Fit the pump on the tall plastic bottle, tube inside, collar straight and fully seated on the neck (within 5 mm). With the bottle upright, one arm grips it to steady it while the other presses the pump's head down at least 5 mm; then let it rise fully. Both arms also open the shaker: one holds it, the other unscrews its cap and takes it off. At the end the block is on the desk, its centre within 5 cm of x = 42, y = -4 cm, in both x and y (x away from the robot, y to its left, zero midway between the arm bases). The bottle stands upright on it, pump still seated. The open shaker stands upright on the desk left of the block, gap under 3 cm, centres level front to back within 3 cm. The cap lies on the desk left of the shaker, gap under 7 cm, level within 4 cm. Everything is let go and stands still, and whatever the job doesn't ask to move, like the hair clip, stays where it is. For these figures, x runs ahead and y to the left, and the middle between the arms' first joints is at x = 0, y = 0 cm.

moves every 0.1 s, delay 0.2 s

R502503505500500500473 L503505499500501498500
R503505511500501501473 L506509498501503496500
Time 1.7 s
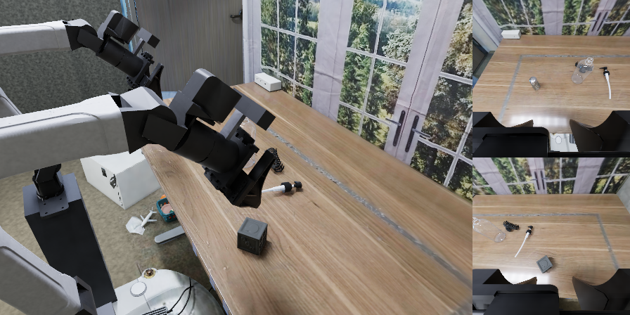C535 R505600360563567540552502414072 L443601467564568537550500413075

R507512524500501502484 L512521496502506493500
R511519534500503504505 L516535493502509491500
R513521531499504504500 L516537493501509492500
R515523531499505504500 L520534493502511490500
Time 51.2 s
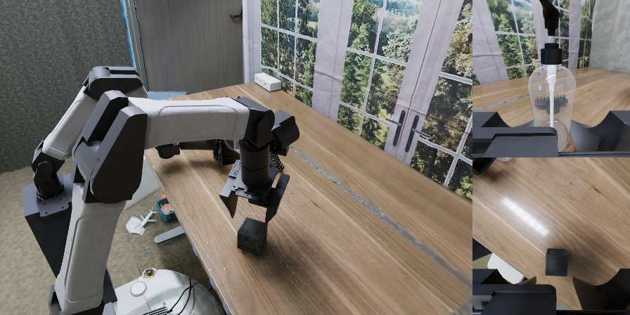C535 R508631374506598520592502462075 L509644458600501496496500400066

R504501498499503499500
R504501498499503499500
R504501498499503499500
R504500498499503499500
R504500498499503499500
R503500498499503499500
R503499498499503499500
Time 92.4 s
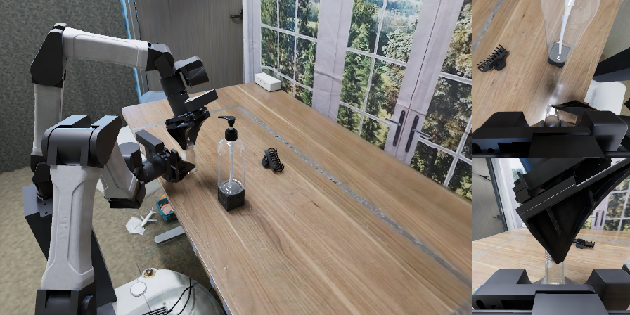C535 R466642444570500571571500430035 L466628443535590474439501421031

R500498499501500500484
R500498499 L500499501500492500490
R500498499 L500499501500484500490
R500498499 L500499502500476500490
R500498499 L500500501500472499490
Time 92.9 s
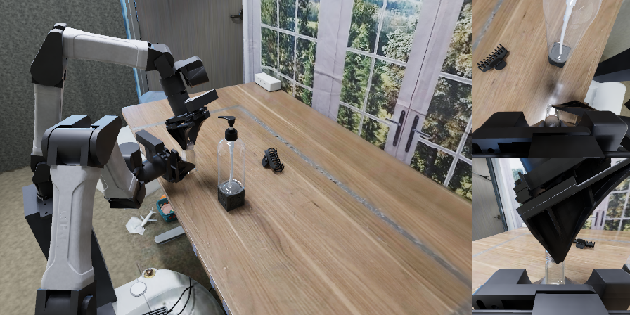C535 R466642444570500572572500430035 L466628443535590475441500419031

L499500501499470499490
L499501502499469499490
L499501502499468499490
L499501502499468499490
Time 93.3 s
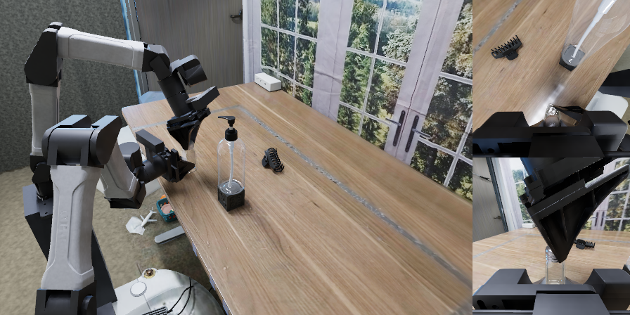C535 R466641444570500572572501430035 L467627443540590485461501408031

L499501502499469499490
L499501502499469499490
L499501501499469499490
L500501501499469499490
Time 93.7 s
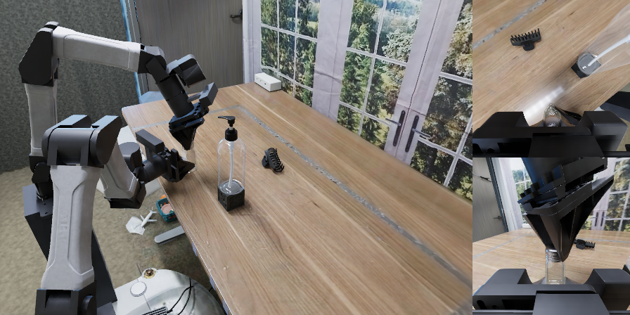C535 R466641444570499572572501430035 L467627443543590496490501401031

L499501501500469498490
L499501501500469498490
L499501501500469498490
L500501501499469498490
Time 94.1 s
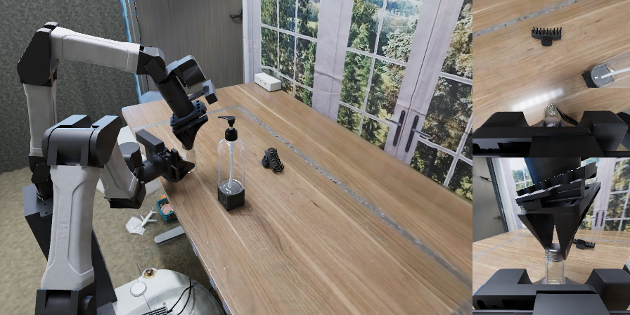C535 R466641444570499572572501430035 L467627444541591509518501402031

L499500501499469498490
L499500501499468499490
L498499501499468499490
L498498502499469500490
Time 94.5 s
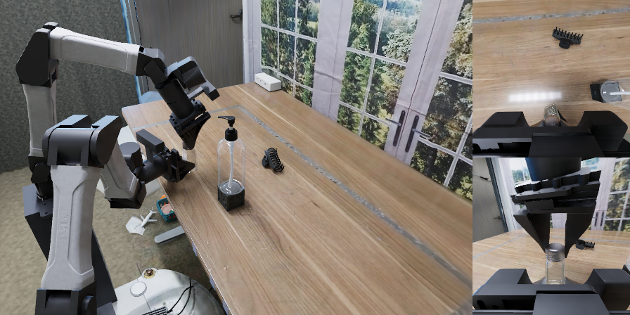C535 R466641444570499572572501430035 L467627444539590521545501411031

L498500501499469501490
L497503502499469502490
R500497500 L494509502499468505490
R500497501 L489516501498469508490
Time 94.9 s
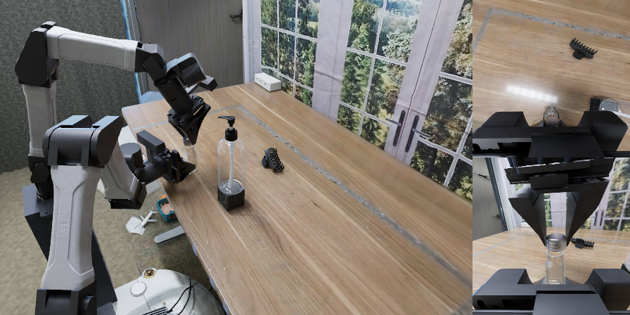C535 R467642444570500571571500430035 L469622444536588531569497427031

R500497501 L485520501497469510490
R500497501 L483519500497469511490
R500497501 L484514501497469511490
R500497501 L484510500498469510490
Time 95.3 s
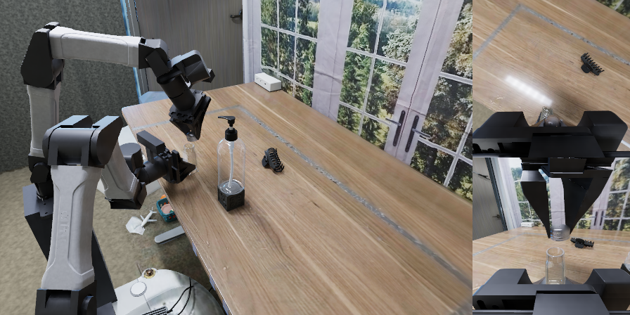C535 R467642444570501571571500430035 L470620444529587539587493450031

R500497501 L484505500498477510490
R500497501 L482502499499486511490
R503496498501502500490 L483504499499492511490
R506495494501504500490 L484507499499496512490
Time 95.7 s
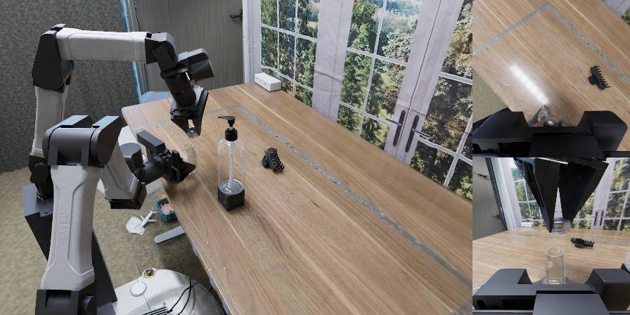C535 R467642444570501571571500430035 L471617445520588543596491474031

R515493486501508500490 L485514498499498512490
R523492477500513500490 L486518498499499512490
R530489471501517500490 L488520498499499512490
R536483468502520500490 L489520499499499511490
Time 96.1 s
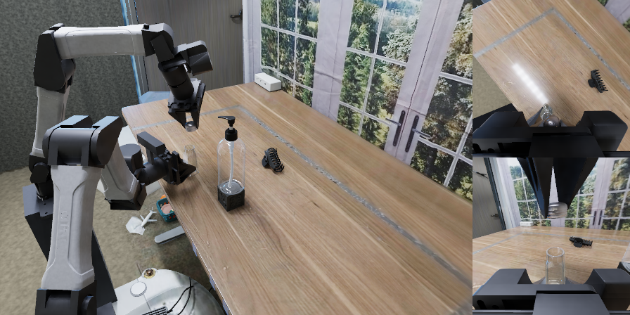C535 R467644442572502570570499428035 L469612445517588544597492478031

R529481476503517500490 L490520499499499510490
R525484478503516499490 L491519499499499510490
R521489481503514499490 L491519499499499510490
R520492481502513499490 L491519499499499510490
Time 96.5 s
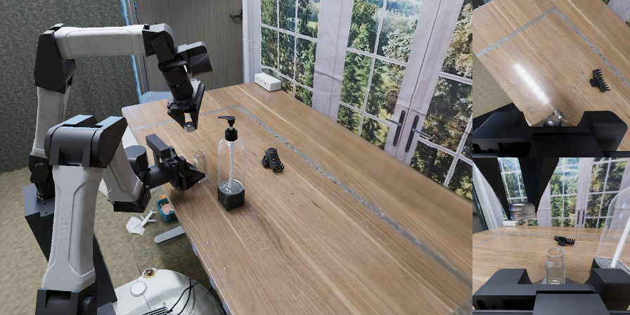C535 R476643434582502558558498418035 L469613445516588544597493479031

R519493482502512499490 L491519499499500510490
R517495484503511499490 L492519499499500509490
R514496487503509499490 L493517499499500508490
R512497489504508499490 L493513499499500507490
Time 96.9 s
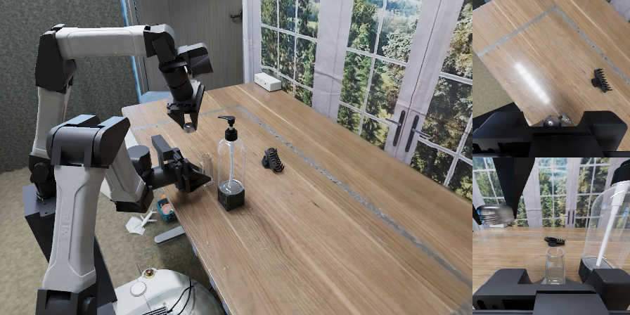C535 R480643430587502549549497413035 L468614445514589544598495479031

R511500490503507500490 L493513499499500507490
R511502490503507500490 L493513499499500507490
R508503492502506500490 L493513499499500506490
R507505493502505500490 L494512499499500506490
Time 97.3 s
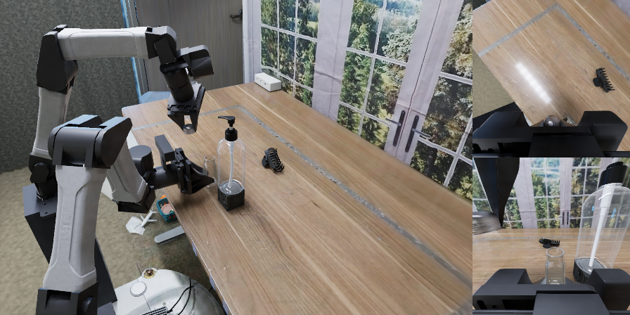C535 R483642428590501544544499410035 L468614445513589543598496479031

R506507494502505500490 L494512499499500506490
R506507495502504500490 L494512499499500506490
R505506496502503500490 L494512499499500506490
R505504497502503500490 L494513499499500506490
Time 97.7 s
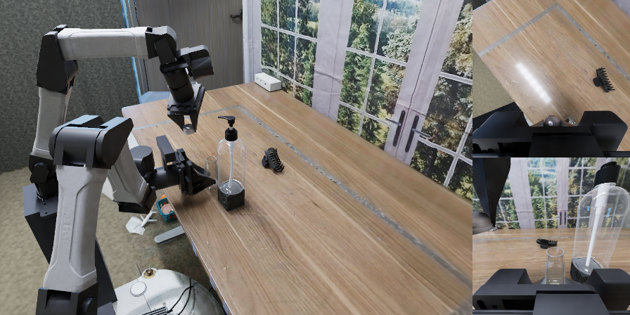C535 R484642426591501542542499409035 L468614445513589543598496479031

R505502497503503500490 L494512499499500506490
R504503497502503500490 L495509499500500505490
R504503497502503500490 L495506500500500504490
R504503498502502500490 L496505500
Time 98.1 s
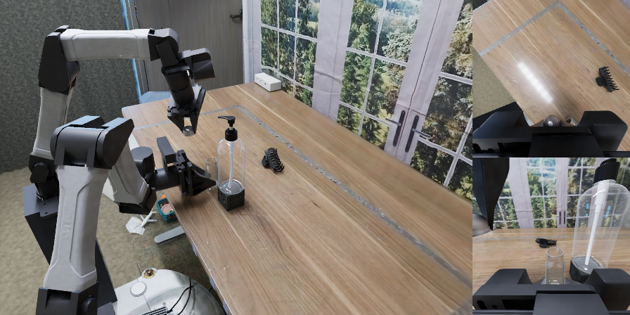C535 R484643426591501541541499409035 L468616445511590543598498479031

R504503498502502500490 L497505500
R504503498502502500490 L498505500
R504503498502502499490 L498505500
R504503498502502499490 L498505500
R504503498502502500490 L498504500
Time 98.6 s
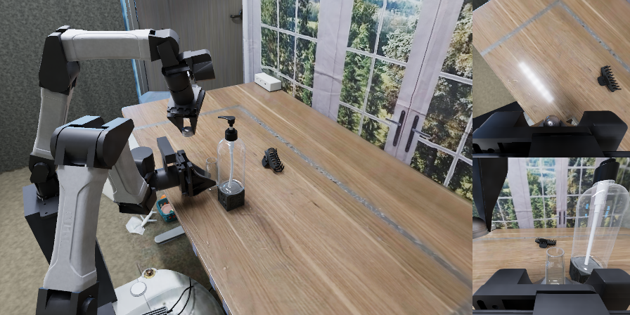C535 R484643426591501541541499409035 L467616445510590543598499479031

R504503498 L498504500
R504503498 L498504500
R504503498 L498504500
R504503498 L498504500
R504502498 L498504500
R502502499 L498503500
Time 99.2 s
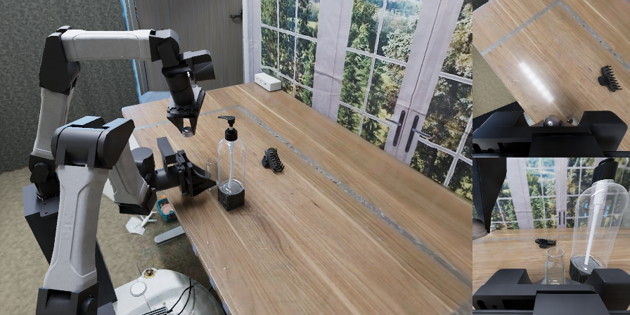C535 R484643426591500541541500409035 L467617445510590543598500479031

L498503500
L498503500
L498503500
L498503500
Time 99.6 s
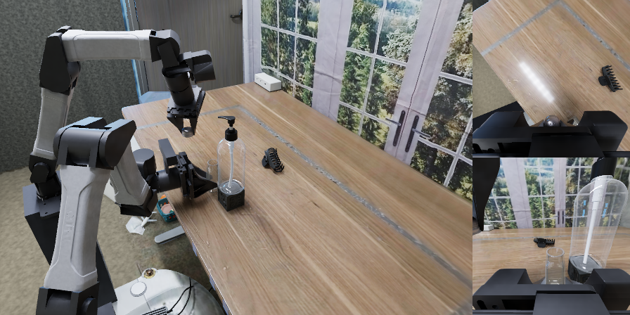C535 R485644425592501540540499408035 L467617445509590543598500479031

L499503500
L499503500
R500498501 L499502500
R500498501
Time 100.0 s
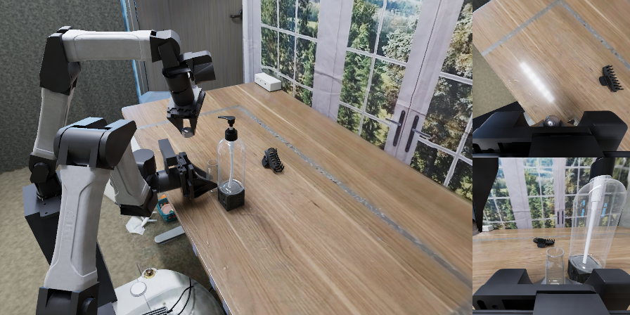C535 R485644425592500539539500408035 L467617445509590543598501479031

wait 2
R500500501
R500502501
R500506500
R500510500
R500509500
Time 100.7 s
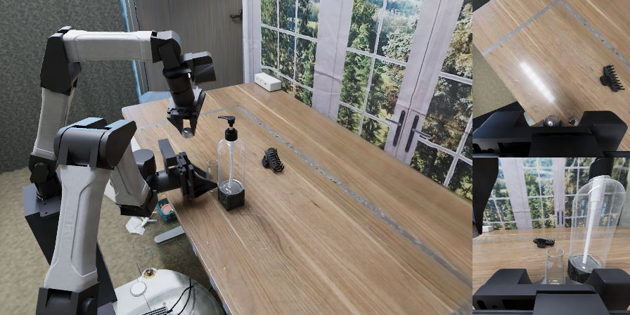C535 R485644425592500539539500408035 L467617445508590543598501479031

R500506501
R500504501
R500504501
R500504501
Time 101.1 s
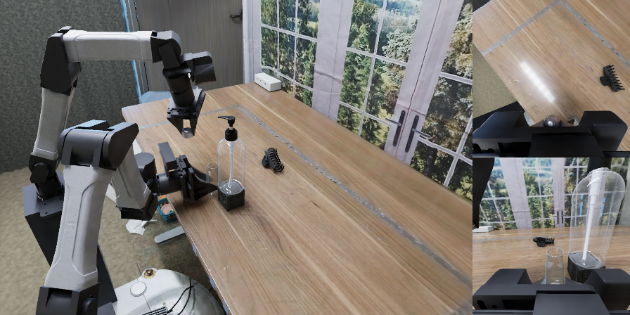C535 R485646425592499539539501408035 L467617445508590543598501479031

R500504501
R500504501498500500520
R500504501498500500520
R500504500498500500518
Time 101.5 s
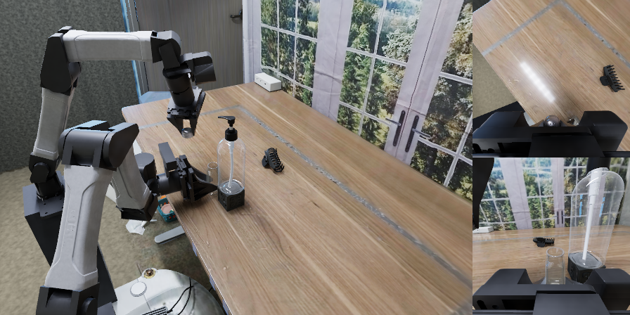C535 R485646425592499539539502408035 L467617445508590543598501479031

R500503500
hold
hold
hold
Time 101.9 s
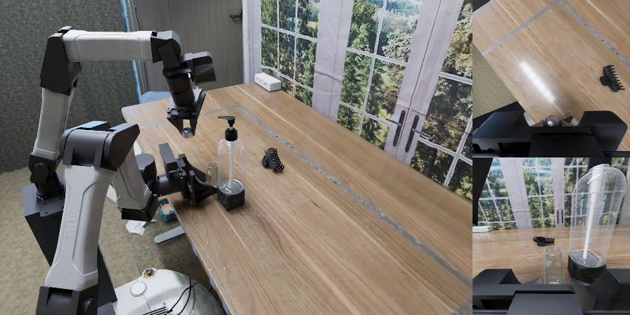C535 R485647425592499539539501408054 L467617445508590543598501479031

hold
R497500499 L502505500500498499490
R495500498499499500500 L504510500500496499490
R488499495499498500500 L511521501500491499490
R482498491499497500500 L519530502500487497490
R477497488499496500500 L525540503500484497490
R473494487499494501500 L528543503500482496490
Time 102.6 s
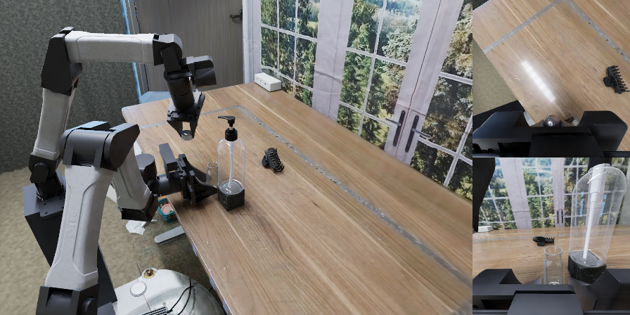C535 R485647425592500539539501408054 L466621445505590543599503483031

R478488490501495501500 L527533503501484494490
R479482489500494502500 L527531503501483493490
R478480488499492505500 L529530503502482492490
R482482490499492505500 L527522503502486491490
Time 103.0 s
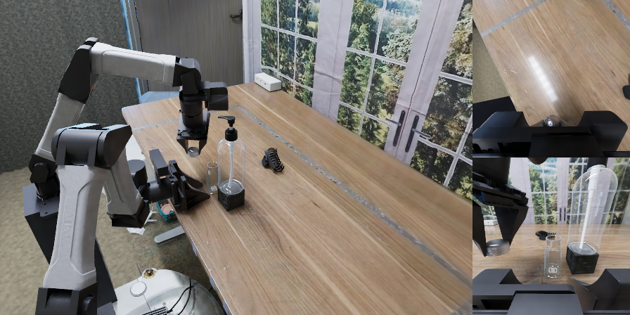C535 R479649421590502543543498410054 L469635445493590543600508499031

R482483487496489507500 L526523503501488491490
R481487483492485510500 L524524503501489491490
R481486475488481512500 L522523503501492492490
R482483473487480514500 L518525503501494493490
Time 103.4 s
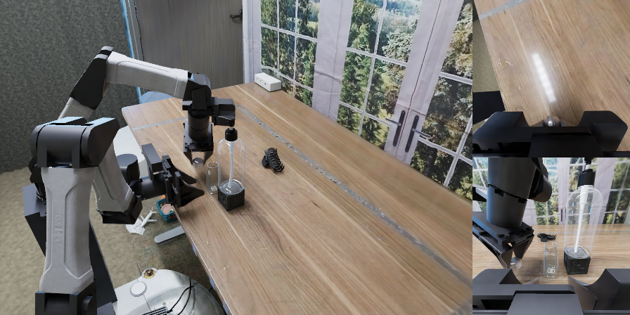C535 R475643417588506547547499412054 L472644445488590543599508512031

R485486471486479515500 L515518502501497494490
R489493465482479516500 L513512502500498494490
R490500460479478516500 L513508502500499495490
R488505457478477517500 L512506502500499495490
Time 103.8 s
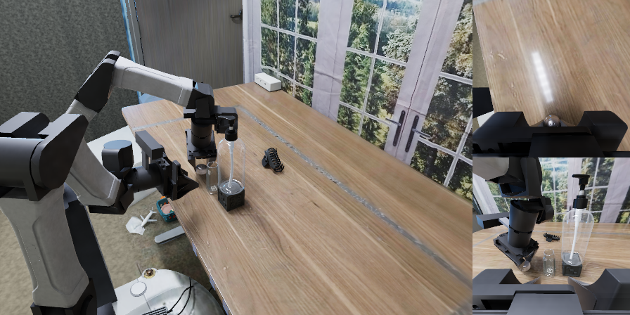C535 R473630411579516560560501420054 L474650445488590543598506517031

R487508457477477517500 L510506502500499496490
R485510458477477516500 L510506501500499496490
R483510468480480514500 L509506501500499496490
R482506478485482511500 L509506501500499496490
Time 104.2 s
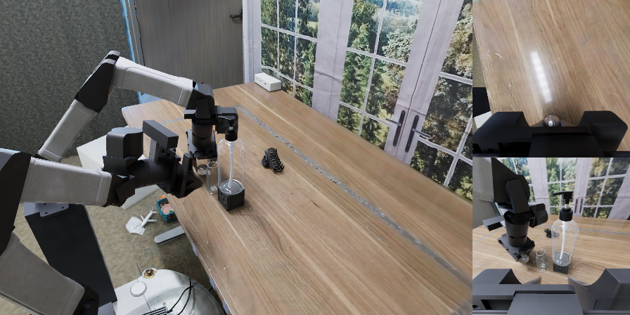C535 R476623399567532567571501429054 L475650445489590543598504517031

R482506487490486508500 L509506501500499497518
R483507491493489506500 L509505501500499497518
R486504494495492503500 L509504501500499496516
R489499496498493502500 L509504501500499496500
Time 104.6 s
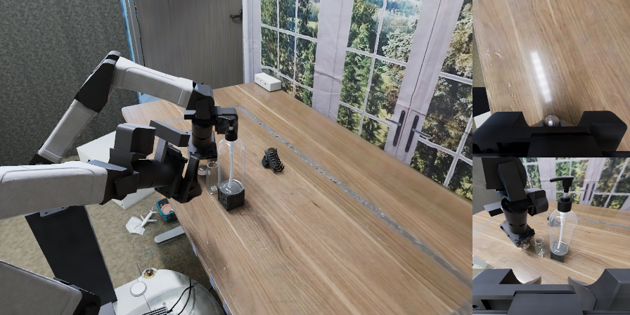C535 R474624393556547569578500437054 L475651445489590543598504518041

R492496498499495501500 L509504501500500496500
R493494498500495500500 L509504502500500496500
R494494498500496500500 L509503501500500496500
R494493499501496500500 L510498501500500496500
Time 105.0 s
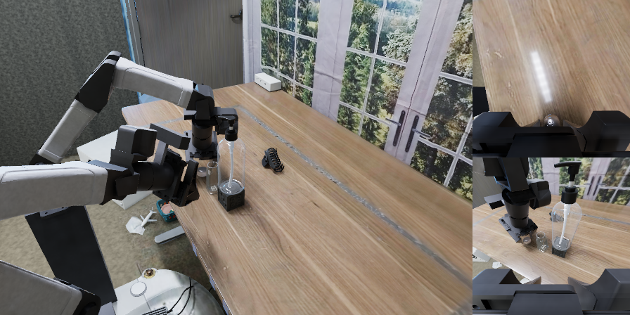C535 R473626392553550568579500439054 L475651445488590543598504518048

R494493499501496500500 L510494501500500496500
R494493499501496500500 L509483502500501496500
R494493499501496500500 L508471502500502496500
R494493499501496500500 L504458503500507496500
R494493499501496500500 L499448504501511495500
R495494499501496500500 L489442507501516496500
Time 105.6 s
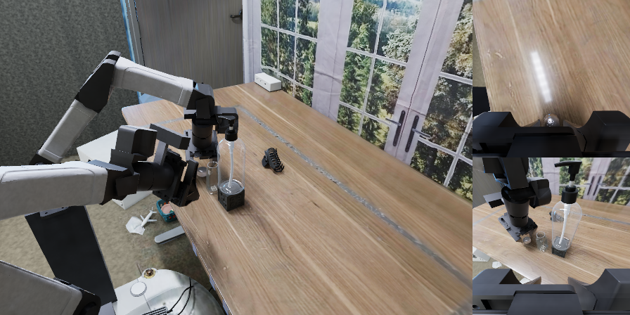C535 R473626392553550569580499439054 L475649446489590543598504517048

R496496499 L484439509502518494500
R498499499 L482447509502517495500
L482459510502515497500
L488470511501513497500
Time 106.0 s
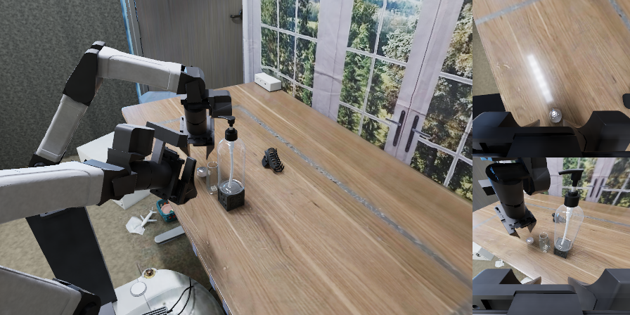C535 R471624392551549571581500442054 L471637445496590544600503504048

L489477511501511497500
L493477511501509496500
L498476509501508494500
L502476508501506492500
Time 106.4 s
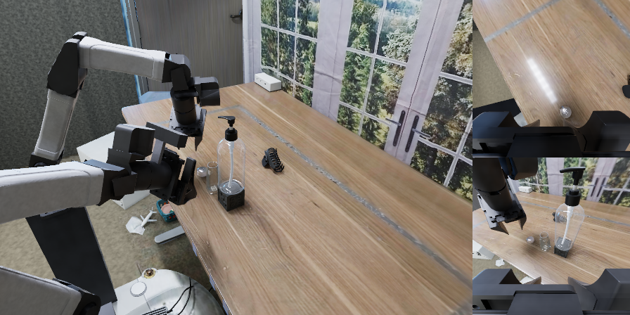C535 R471625392550550571582500442054 L465631446497589545600506493048

L501478508501506492500
L501479508501505493500
L501480509501505493500
L502480508501505492500
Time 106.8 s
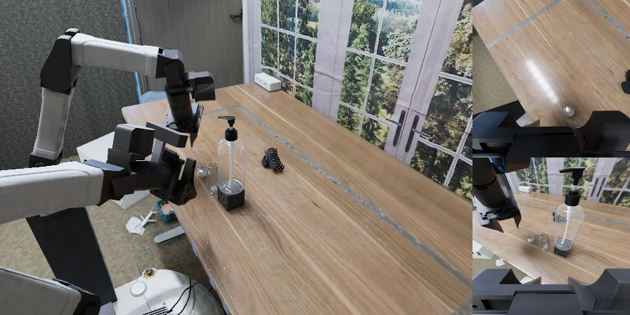C535 R471625392550550571582500442054 L462628447500589545599507487048

L503482507501504492500
L505483506500502492500
L507484506500501492500
L508485506500501492500
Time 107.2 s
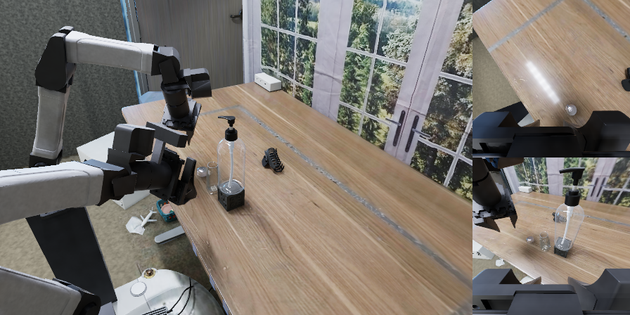C535 R471624392550550571582500442054 L461627448501589545598507484048

L508485506500501492500
L508485506500501492500
L508485506500501492500
L508485506500501492500
L507487504500501493500
L507489502500501494500
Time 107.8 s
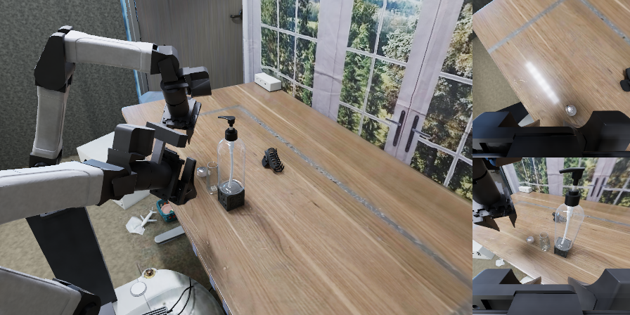C535 R471624392550550571582500442054 L461626449502589546598506484048

L506490502500501494500
L506490501500501494500
L506490502500501494500
L505490501500501495500
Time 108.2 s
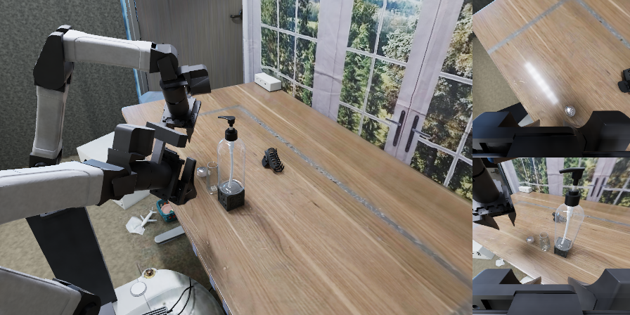C535 R471624392550550571582500442054 L461626449503589546599505484048

L505491501500501495500
L505490501500501495500
L505490501500501495500
L505490501500501495500
L505491501500501495500
L505491501500501495500
L504491501500501496500
L504493501499500496500
L504494501499500497500
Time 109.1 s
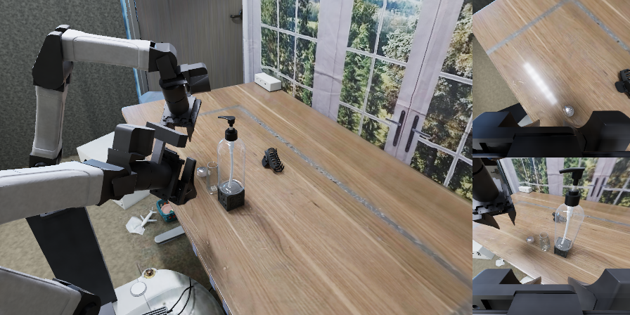C535 R471624392550550571582500442054 L462625449505589546599504483048

L503494501499500497500
L504494501499500497500
L504494501499500497500
L504494501499500497500
L504494501499500497500
L504493501499500496500
L504494501499500497500
L504494500499501497500
L504494499499501497500
L504494499499501497500
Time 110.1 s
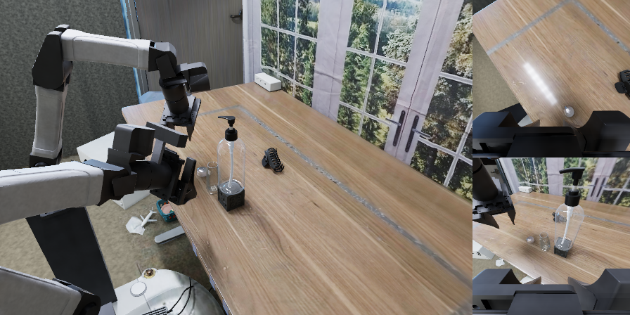C535 R471624392550550571582500442054 L461625450505589546599503484048

L504494499499501497500
L504494499499500496500
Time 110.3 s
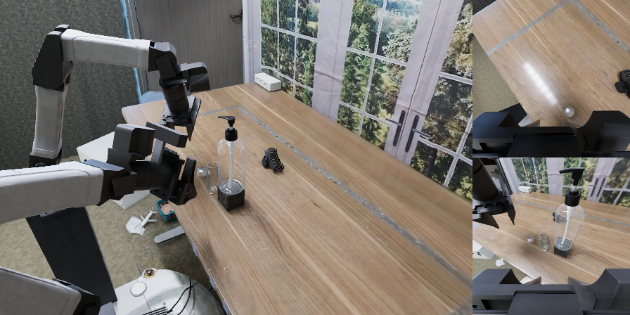C535 R471624392550550571582500442054 L461625450505589546598504483048

done
